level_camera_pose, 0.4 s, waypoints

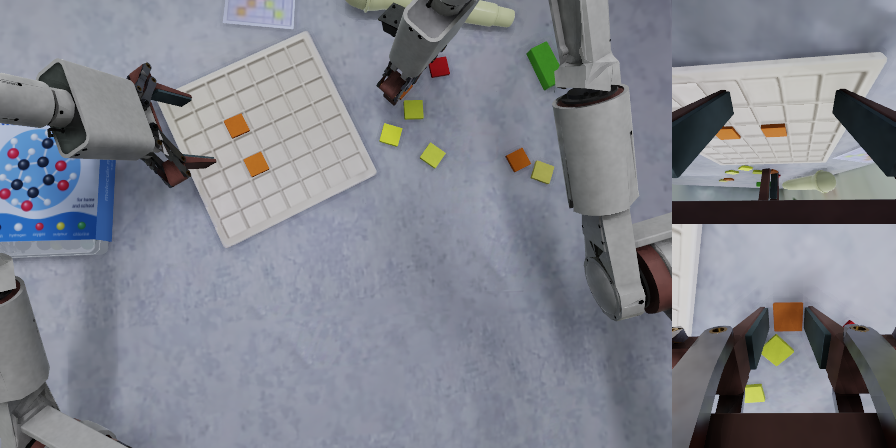R 124 572 251, -1 100 0, 66 1 75, 32. L -142 580 183, 44 88 17, -37 0 93, 78. Camera 587, 6 99 11, 100 -6 0
R531643313499600500566501575032 L465645296544588517463500593078

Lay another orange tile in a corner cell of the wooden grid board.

R531642313499600500566501575018 L464646296544588517463500593078
